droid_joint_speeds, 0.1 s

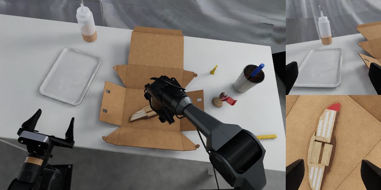R joints 35 116 -84 -8 63 99, 302 -40 85, 11 -7 -99, -76 -64 -5, 75. L joints -5 0 -2 4 17 3, 180 289 182, 99 -4 -14, -6 -99 -16, 100. Camera -2 14 851, 42 2 -91, 14 -99 5

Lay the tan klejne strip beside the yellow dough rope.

[0.00, 0.20, -0.26, 0.04, 0.11, 0.17, 0.26, 0.00, 0.00, 0.00, 0.00, 0.00, 0.00, 0.00]
